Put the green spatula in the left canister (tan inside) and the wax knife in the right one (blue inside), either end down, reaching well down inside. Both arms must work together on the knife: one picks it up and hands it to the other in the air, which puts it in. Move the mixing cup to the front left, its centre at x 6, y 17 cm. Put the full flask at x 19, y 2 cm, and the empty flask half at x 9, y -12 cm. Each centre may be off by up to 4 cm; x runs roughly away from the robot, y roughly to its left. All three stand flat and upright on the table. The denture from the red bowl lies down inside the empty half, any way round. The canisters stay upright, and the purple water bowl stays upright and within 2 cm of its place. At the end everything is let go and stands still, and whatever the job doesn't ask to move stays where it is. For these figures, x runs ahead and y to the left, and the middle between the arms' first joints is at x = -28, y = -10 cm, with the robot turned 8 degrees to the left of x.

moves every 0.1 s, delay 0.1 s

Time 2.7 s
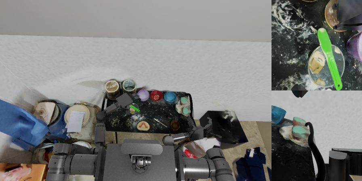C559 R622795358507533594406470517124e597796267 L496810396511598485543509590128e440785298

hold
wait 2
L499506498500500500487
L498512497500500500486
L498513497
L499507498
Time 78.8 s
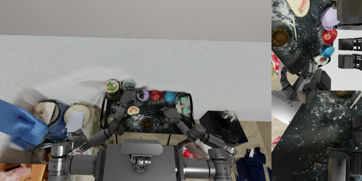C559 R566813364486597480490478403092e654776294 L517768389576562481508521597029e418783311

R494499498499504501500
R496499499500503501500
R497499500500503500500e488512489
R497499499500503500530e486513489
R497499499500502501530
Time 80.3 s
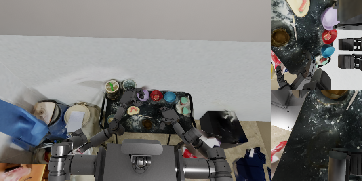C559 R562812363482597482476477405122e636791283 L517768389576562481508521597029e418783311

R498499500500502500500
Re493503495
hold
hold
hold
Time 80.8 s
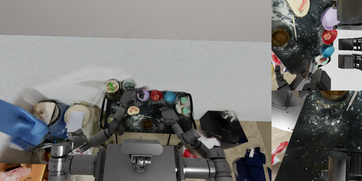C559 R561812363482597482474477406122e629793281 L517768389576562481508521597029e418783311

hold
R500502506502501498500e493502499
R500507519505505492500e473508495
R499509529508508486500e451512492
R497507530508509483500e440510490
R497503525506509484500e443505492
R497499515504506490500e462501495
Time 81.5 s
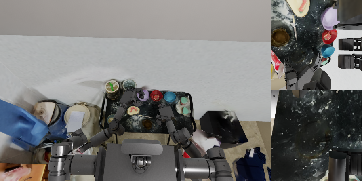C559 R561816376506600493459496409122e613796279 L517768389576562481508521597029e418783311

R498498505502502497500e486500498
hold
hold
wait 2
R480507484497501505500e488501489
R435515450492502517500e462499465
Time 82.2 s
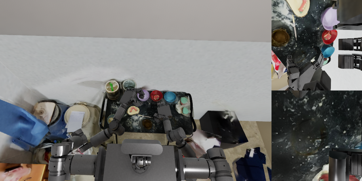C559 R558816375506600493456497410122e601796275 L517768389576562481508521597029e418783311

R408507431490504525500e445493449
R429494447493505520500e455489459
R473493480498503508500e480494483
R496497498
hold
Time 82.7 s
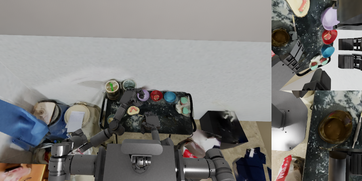C559 R529817355478596486456477413122e586794262 L517768389576562481508521597029e418783311

hold
hold
R499506502
R499512505
R499510504e492496491
R499510500e490495484
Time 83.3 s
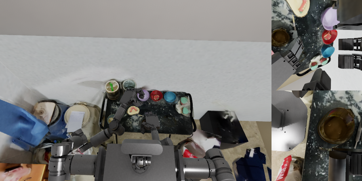C559 R529820356478597485455477414122e586794262 L517768389576562481508521597029e418783311

R499512497
R500510497
R500508498
R500506499e491495489
R500504500e489494488
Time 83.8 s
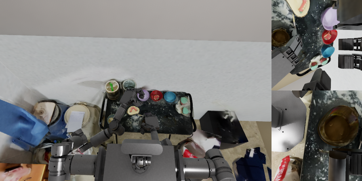C559 R528823357479597487456479413122e584792258 L517768389576562481508521597029e418783311

R501502503
R503501505498500500500
R504501508497500500500
R505501510496501500500
R506500511496501499500e494499510
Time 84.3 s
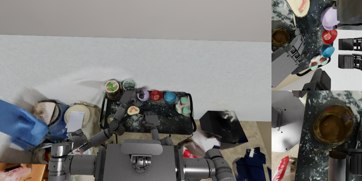C559 R529823360477596486456477413121e582791258 L517768389576562481508521597029e418783311

R500500500500500500500
R500500500
hold
hold
hold
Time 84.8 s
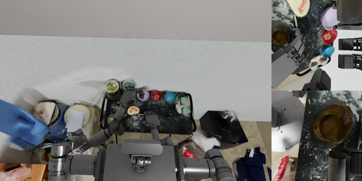C559 R529822359477596487456478413122e581791257 L517768389576562481508521597029e418783311

hold
R500501499
R501501498
R501501498499500499500
R501501499
R501501499
R500501498499501499500e493496495
R501501498e492496494
R501501499
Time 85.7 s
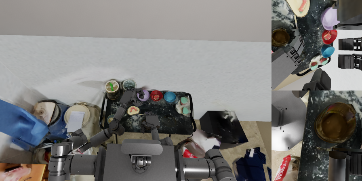C559 R529823358478596485455477414122e580790256 L517768389576562481508521597029e418783311

R500502499
R500502500
R500502500
R500502500
R500502500
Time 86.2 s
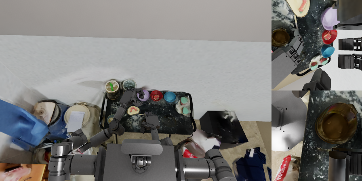C559 R529823358478597485455477414122e579790255 L517768389576562481508521597029e418783311

R500503500
hold
R501501501499500500500
R501501501
hold
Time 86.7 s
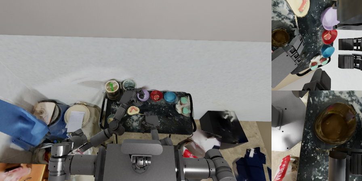C559 R529823359478597485456477413122e579790256 L517768389576562481508521597029e418783311

R500500500
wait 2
R500499499
R500497499
R500498498
R499499498500501500500
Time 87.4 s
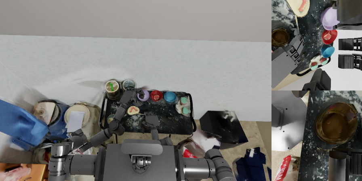C559 R529824358478596484455476414122e579790256 L517768389576562481508521597029e418783311

R499500498
R499500498501502500500
R498500498
R499500498
R499500498500501500500
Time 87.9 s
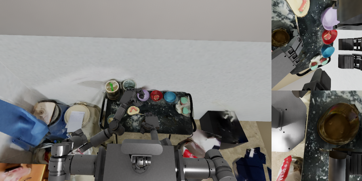C559 R529824357478597486453477415122e578789254 L517768389576562481508521597029e418783311

R499500498
R499501498500502500500
R499501498
hold
hold
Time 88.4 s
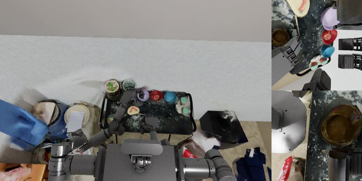C559 R528824356478597486451477416122e577788253 L517768389576562481508521597029e418783311

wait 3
R500501500
R500501500
R500502500
R500503500
R500502500
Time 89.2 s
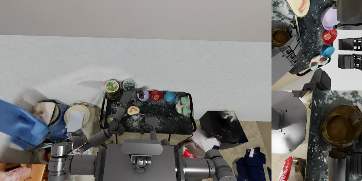C559 R528825356478596486451476416122e577788253 L517768389576562481508521597029e418783311

R500502501
R500502501
R500500500
hold
hold
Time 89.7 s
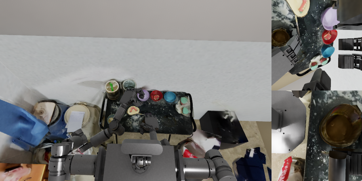C559 R528825356478597487451477416122e577788253 L517768389576562481508521597029e418783311

hold
R499500500
R499499501
R499498502
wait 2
R499500501
R498500502
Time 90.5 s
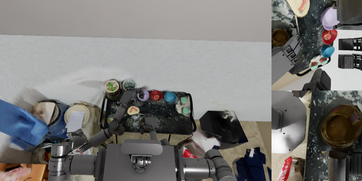C559 R528825356478597486451477416122e576788253 L517768389576562481508521597029e418783311

R498500502
R498500502
R499500502
R499500502
R498500502
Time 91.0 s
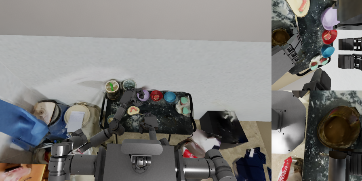C559 R527825358478597486451477416122e576788254 L517768389576562481508521597029e418783311

R498500501
hold
R500500502
R500500502
R499500502
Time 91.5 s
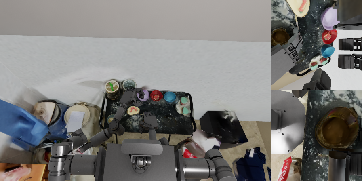C559 R526825358478597486451477416122e575788255 L517768389576562481508521597029e418783311

R499500503e503503507
R500500502e503503507
R501500502
hold
R500500501
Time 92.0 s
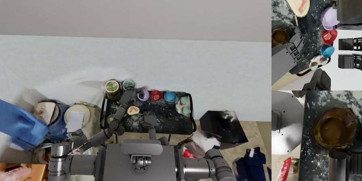C559 R526824360477596486451477416122e576789257 L517768389576562481508521597029e418783311

R501500502
R501500502
R501499502499501500500
R502499502
R502500502e504503506
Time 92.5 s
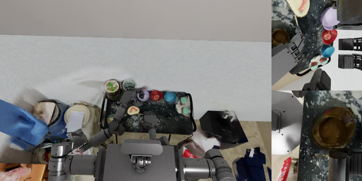C559 R527824360477596486451476416122e576789258 L517768389576562481508521597029e418783311

R501500502e505503506
R501500502
R501499502
R502499502499500500500
hold
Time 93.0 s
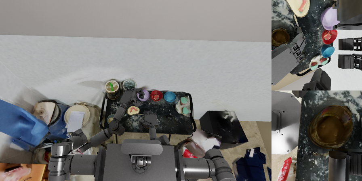C559 R527824361477596485451475416122e577790260 L517768389576562481508521597029e418783311

R501500501
R501500502
R501500502
R502500502499500500500
R502500502
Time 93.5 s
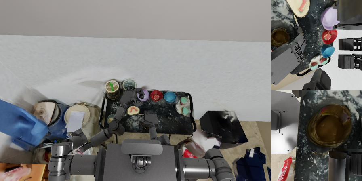C559 R528824362477596484451475417122e577790261 L517768389576562481508521597029e418783311

R502500502
R501499502
R502500502499500499500e504502507
R502500502e504503507
R501499502
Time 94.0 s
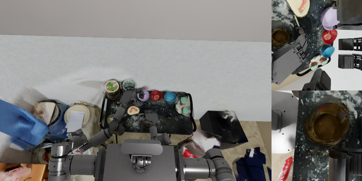C559 R529824364477596483451474417122e577790263 L517768389576562481508521597029e418783311

R501499502
R502500502
R502500501499500500500
R501500501
R501500502
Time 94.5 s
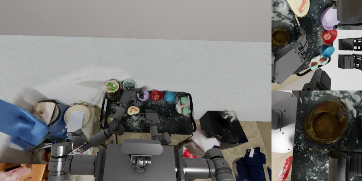C559 R529824364477596482451473417122e578790264 L517768389576562481508521597030e418783311

R502500502
R502499502499500500500
R502499502e503502507
R501500502e504502507
R501500502
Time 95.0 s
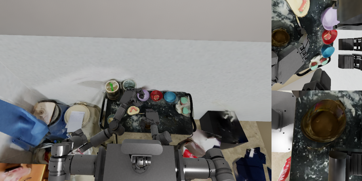C559 R530823365477596481451472418122e578791266 L517768389576562481508521597030e418783311

R502500502
R502500502499500500500
R501499502
R501499502
R501500502
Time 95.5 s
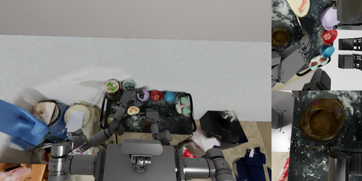C559 R531823366477595481451472418122e579791268 L517768389576562481508521597030e418783311

R502500502499500500500
R502500502
R501500501
R501500501
R502500502e505502508
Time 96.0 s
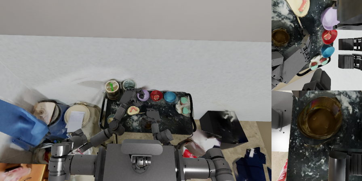C559 R531823367477595480451471418122e579791269 L517768389576562481508521597030e418783311

R502500502e505502508
R502499502499500499500
R501499502
R501499502
R502500502
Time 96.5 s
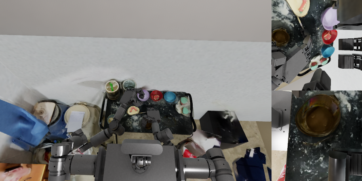C559 R533823368478595479450470418122e580792271 L517768389576562481508521597030e418783311

R501500502
R501500502
R502500502499500500500
R501500502
R501500501
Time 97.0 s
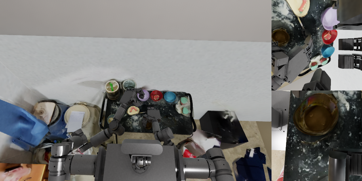C559 R533823369477595478451470419122e581792272 L517768389576562481508521597030e418783311

R502500501e505502505
R502500502e505502506
R502499502
R501500502
R501500502
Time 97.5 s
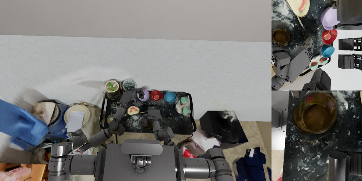C559 R534823370477595478450469419122e582792274 L517768389576562481508521597030e418783311

R501499502
R501500502
R502500502
R502500502
R502500502
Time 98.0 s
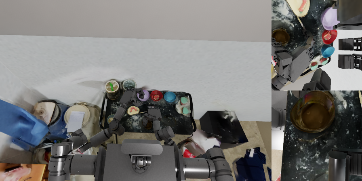C559 R535823371477595478450469419122e582792275 L517768389576562481508521597030e418783311

R501500502499499500500
R501500501
hold
hold
hold
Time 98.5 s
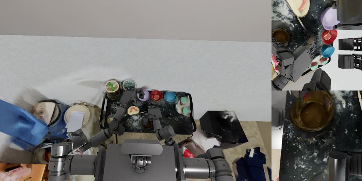C559 R535822372477595477451469419122e583792276 L517768389576562481508521597030e418783311

hold
R500497499
R499495497
R499487502504495501478
R500479507507490502478
R500483512507488502485
R500489514507488502479
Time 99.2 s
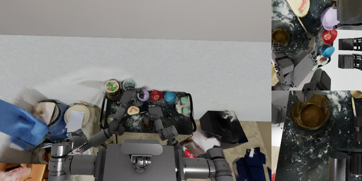C559 R535815374478596482462475411071e589794278 L517768389576562481508521597030e418783311

R501495512506491502486
R500499509504494501480
R500499506503496500508
R501499505502496500500
R500500505502496501500
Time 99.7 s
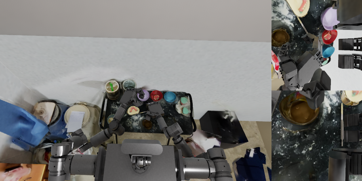C559 R536814378479597486473481405054e599795283 L517768389576562481508521597030e418783311

R500500505502497501500
R500500504502498500500
R500499503502498500479
R500499503501498501479
R500500504501498501508
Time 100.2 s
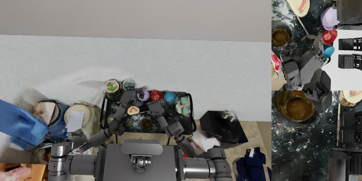C559 R536814380479597489478484404031e604795286 L517768389576562481508521597030e418783311

R500500503501498500500
R500500503501498500500
R500500503
R500500502501498500500
R500500502
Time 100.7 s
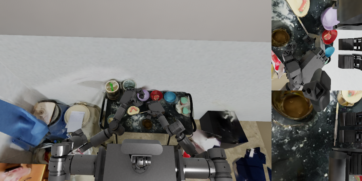C559 R536814382479597490482486403032e606794288 L517768389576562481508521597030e418783311

R500500502501499500500
R500500502501498501500
R500500503
R500499503501499500500
R500499502502498500500
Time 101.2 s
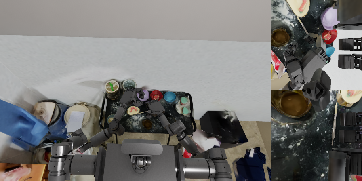C559 R536814383479597491484487402032e609794289 L517768389576562481508521597030e418783311

R500500502
R500500502501499500500
hold
hold
hold
